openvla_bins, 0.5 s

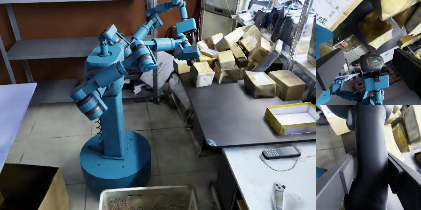R 221 -294 1836, 33 29 90, 94 -9 -32, 35. L 222 -462 2012, 15 97 -19, 89 -21 -40, 68. Camera 992, 0 -83 -56

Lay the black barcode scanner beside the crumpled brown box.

128 124 131 129 129 128 0 116 153 32 194 100 108 223
